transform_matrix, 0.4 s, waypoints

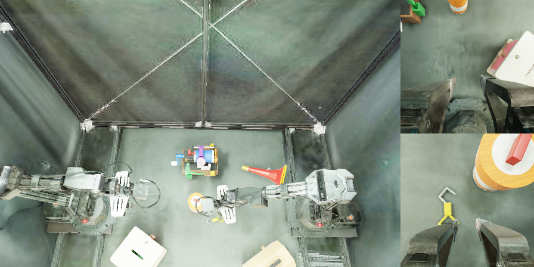R 8 -65 58, -3 33 -94, 97 23 5, 24. L 1 254 237, 0 -30 -95, -100 -1 0, 32. Camera -229 12 1245, 45 0 -89, 2 -100 1
right matrix: -0.233 0.972 -0.030 0.008 0.914 0.229 0.335 -0.065 0.333 0.050 -0.942 0.058; gripper: 0.024
left matrix: 0.013 -1.000 0.002 0.001 -0.955 -0.013 -0.297 0.254 0.297 0.002 -0.955 0.237; gripper: 0.032

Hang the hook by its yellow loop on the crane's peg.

right matrix: -0.245 0.967 -0.065 -0.005 0.935 0.253 0.250 -0.067 0.258 0.001 -0.966 0.050
left matrix: 0.013 -1.000 0.001 0.001 -0.955 -0.013 -0.297 0.255 0.297 0.003 -0.955 0.237
